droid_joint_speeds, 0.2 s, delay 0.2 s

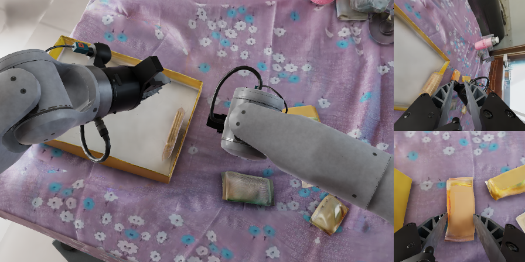R joints -37 -51 8 -94 127 10 -72, 450 -144 15, 32 -10 -94, -31 -95 0, 43. L joints 43 -42 -33 -111 -145 13 49, 457 11 200, 43 -60 -68, 18 -68 71, 21. Camera 101 -4 859, 39 -5 -92, -3 -100 4

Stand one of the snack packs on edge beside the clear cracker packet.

[0.00, 0.00, 0.00, 0.00, 0.00, 0.00, 0.00, 0.55, 0.00, 0.00, 0.00, 0.00, 0.00, 0.00, 0.00, 0.74]
